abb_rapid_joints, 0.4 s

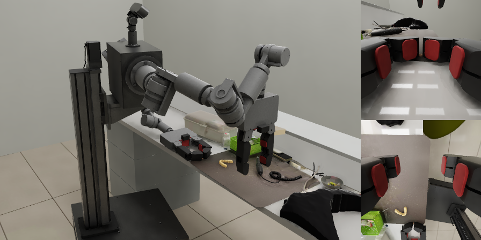R joints -25 24 64 -100 85 130 102, 418 -539 149, 1 0 -100, -97 -23 -1, 105. L joints 60 69 13 -84 -58 -27 24, 378 -156 22, 25 -96 -9, -97 -24 -5, 2. Torso joints 513. Base. Camera -341 -1734 848, 33 88 -34, 94 -35 0
T_ROB_R: MoveAbsJ [-25.4,24.2,63.6,-99.8,84.6,130.4,102.2], vmax, fine, tool0;
T_ROB_R: g_MoveTo 105.2;
T_ROB_L: MoveAbsJ [59.6,69.4,12.7,-83.9,-57.6,-26.7,24.5], vmax, fine, tool0;
T_ROB_L: g_MoveTo 1.8;
Set_torso [512.8];
Set_base [0.0,0.0,0.0];

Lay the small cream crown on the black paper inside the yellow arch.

T_ROB_R: g_MoveTo 105.7;
T_ROB_L: MoveAbsJ [60.0,68.5,9.7,-87.6,-58.7,-22.9,26.9], vmax, fine, tool0;
T_ROB_L: g_MoveTo 0.0;
